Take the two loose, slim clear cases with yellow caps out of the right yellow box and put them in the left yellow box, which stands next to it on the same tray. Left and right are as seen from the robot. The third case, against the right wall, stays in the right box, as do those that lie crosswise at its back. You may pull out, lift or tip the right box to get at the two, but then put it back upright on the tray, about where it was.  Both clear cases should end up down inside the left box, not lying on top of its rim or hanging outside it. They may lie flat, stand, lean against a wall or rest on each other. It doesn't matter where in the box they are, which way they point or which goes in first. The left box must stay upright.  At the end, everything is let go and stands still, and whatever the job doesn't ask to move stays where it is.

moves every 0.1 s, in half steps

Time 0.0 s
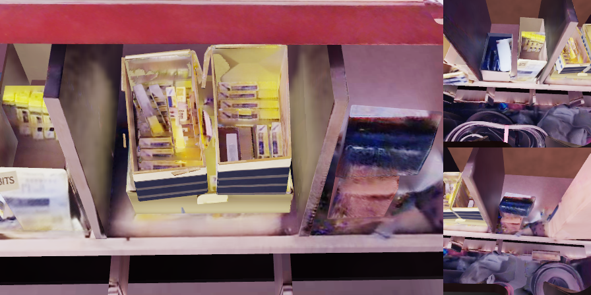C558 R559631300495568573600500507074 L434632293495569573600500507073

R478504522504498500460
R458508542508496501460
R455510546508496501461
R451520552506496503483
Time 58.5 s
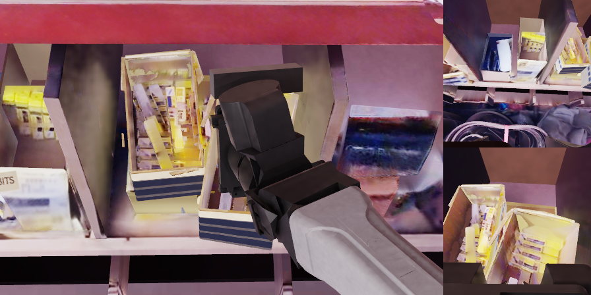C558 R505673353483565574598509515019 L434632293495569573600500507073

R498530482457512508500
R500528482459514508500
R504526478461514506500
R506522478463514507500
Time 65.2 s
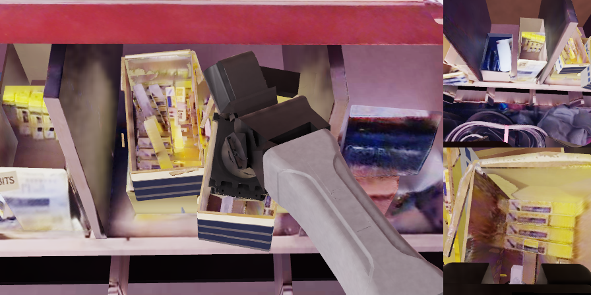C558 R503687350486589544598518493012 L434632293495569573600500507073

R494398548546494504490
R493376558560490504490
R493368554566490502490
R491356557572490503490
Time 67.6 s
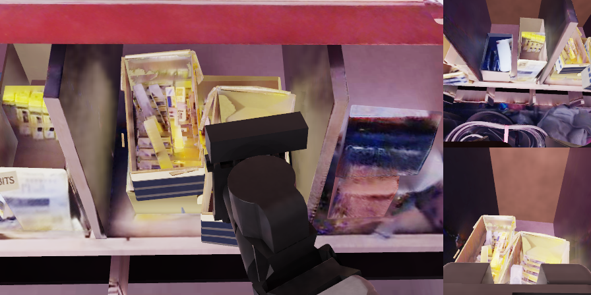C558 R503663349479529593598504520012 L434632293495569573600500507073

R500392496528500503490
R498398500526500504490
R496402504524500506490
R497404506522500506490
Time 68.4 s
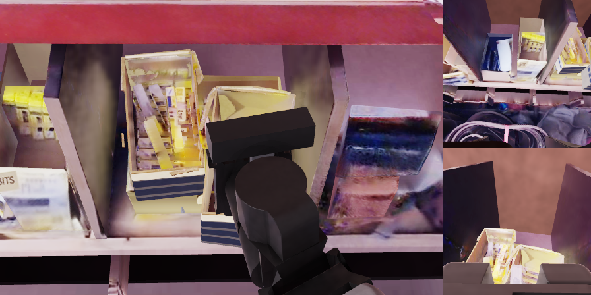C558 R503653348479520596598502521012 L434632293495569573600500507073

R498462504510500503490
R498490504
R498506502
R498508502
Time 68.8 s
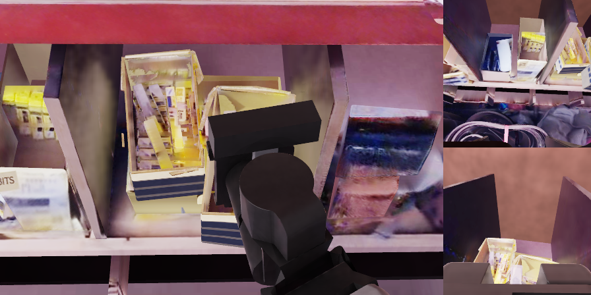C558 R503649349479516596598503521012 L434632293495569573600500507073

R498508502
R498508502
R498508502
R500508502
R500510500
R500512500
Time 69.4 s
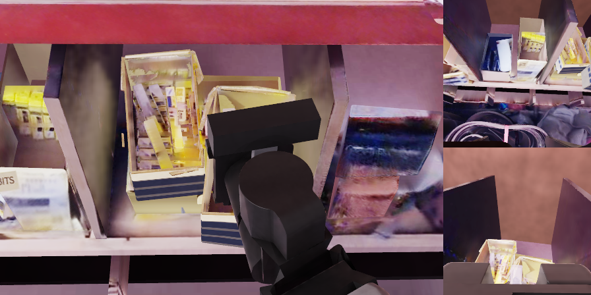C558 R503648349478515596598503521012 L434632293495569573600500507073

R500512500
R500512500
R500512500
R500512500
R500508500
R500504500
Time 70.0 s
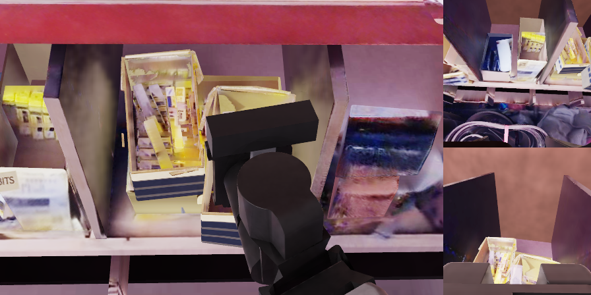C558 R503650349479517596598502521012 L434632293495569573600500507073

hold
hold
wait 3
R477502510502494500490
R454504522506486499490
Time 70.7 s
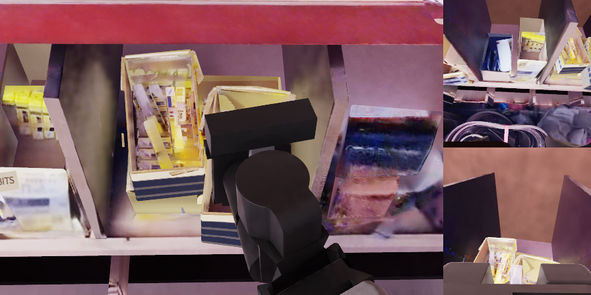C558 R502650350478516596598502522012 L434632293495569573600500507073

R437508532506482497490
R430510536505478494490
R432508536505480494490
R438506536502484496490
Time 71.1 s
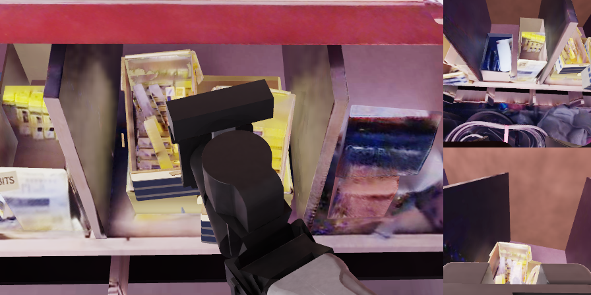C558 R492652357471515595596500529012 L434632293495569573600500507073

R447516533499488494490
R453530532493490491490
R463550529483492486490
R471568525475492484490
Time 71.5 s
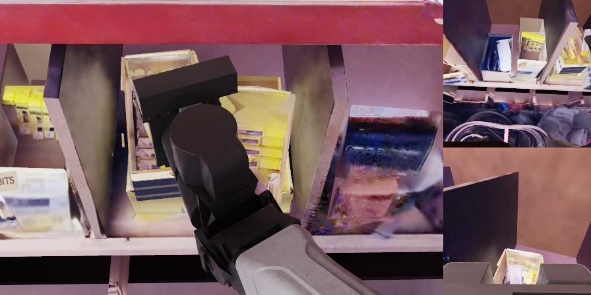C558 R484654364468517593595499532012 L434632293495569573600500507073

R484584517468494479490
R493592505462494476490
R500580496468494479490
R505574490466496481490
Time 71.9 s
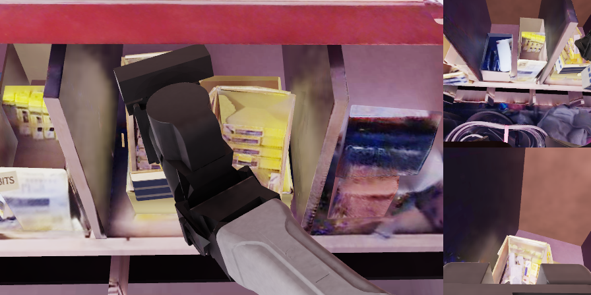C558 R482662366469530590594496534012 L434632293495569573600500507073

R507566491467496483490
R505558494469496485490
R505548490477498490490
R505548488475498490490
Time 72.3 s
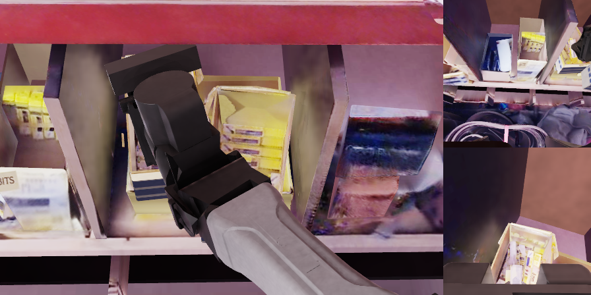C558 R481667366471542586593493535012 L434632293495569573600500507073

R507548491475498492490
R505544494473498491490
R507538493476498494490
R509534495478500494490
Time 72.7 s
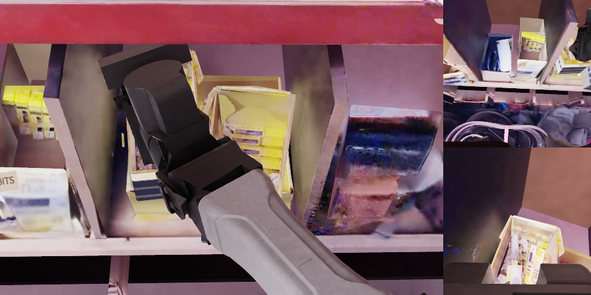C558 R481671366472551581593492537012 L434632293495569573600500507073

R508534499480500496490
R506530503484500497490
R508530499486500499490
R513528493488500499490
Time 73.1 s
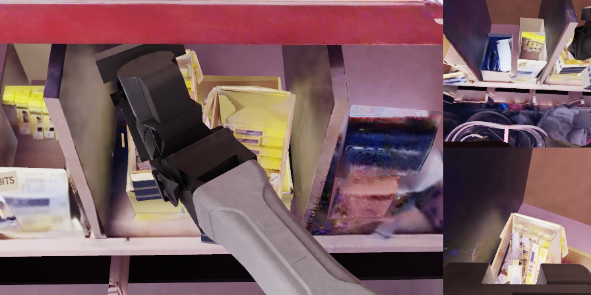C558 R480672367473555579592492538012 L434632293495569573600500507073

R513524493490500501490
R510520497492500501490
R511520495492502501490
R511520495492502499490
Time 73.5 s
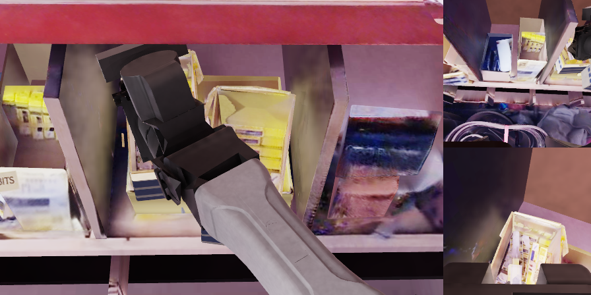C558 R480673367472556578592493538012 L434632293495569573600500507073

R509518495494502499490
R506516497
R500510500
R498508500
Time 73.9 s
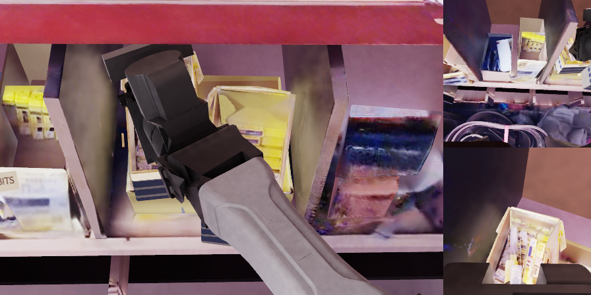C558 R482674367473558577593494537012 L434632293495569573600500507073

R498508500
R498508500
R498508500
R498504502
R496498504
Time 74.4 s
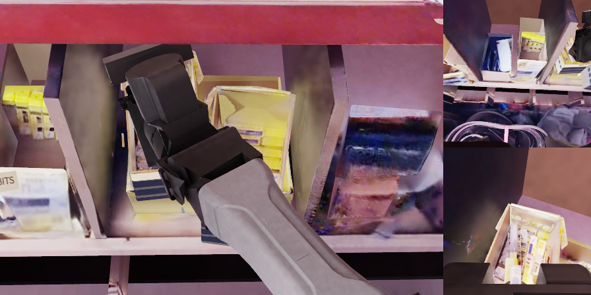C558 R482675366473559576593494537012 L434632293495569573600500507073

R496496504
R496496502
R496494502
R498494502
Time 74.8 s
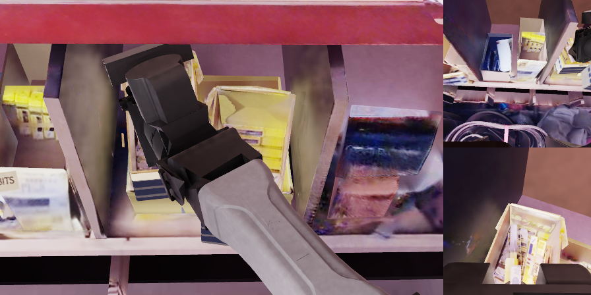C558 R482675366473558577593494537011 L434632293495569573600500507073

R498494502
R498494502
R498494502
R498496500
R498496500
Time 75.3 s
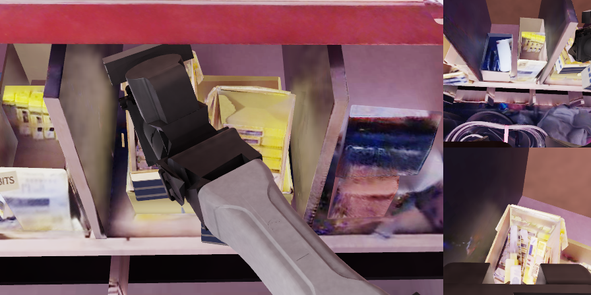C558 R482675367473558577593494537011 L434632293495569573600500507073

hold
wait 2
R500498500500500500514
R500498500500500500509
R500496500500500500509
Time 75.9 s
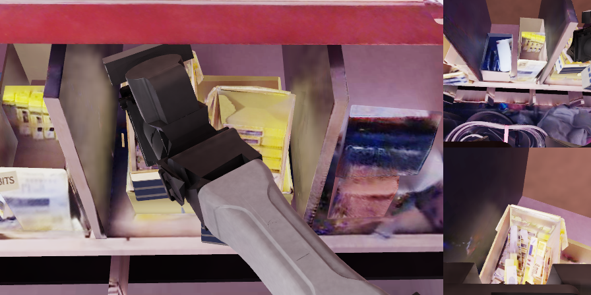C558 R482675367473558577593494537021 L434632293495569573600500507073

R500496500500500500495
hold
hold
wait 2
R493462505511498507500
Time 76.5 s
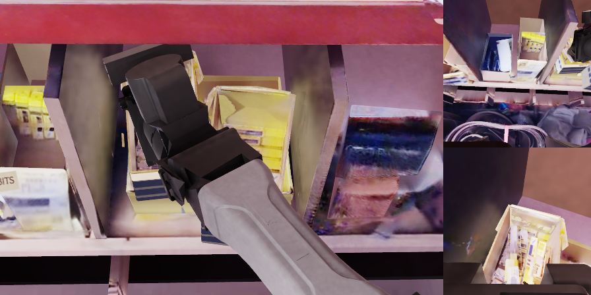C558 R482675367473558577593494537019 L434632293495569573600500507073

R487428511525498516500
R487404505534498523500
R486368501542498528500
R491346487544500528500
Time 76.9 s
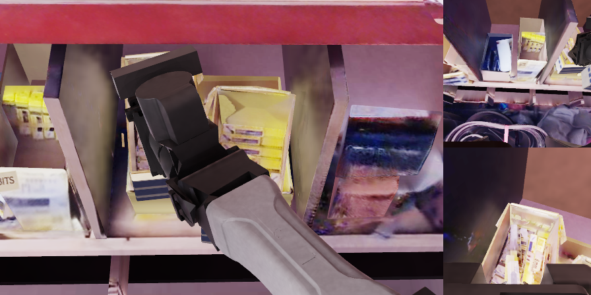C558 R483674365470551580593496537019 L434632293495569573600500507073

R496344478544504528500
R508364457538512524500
R517386445532520521500
R533420447523530514500
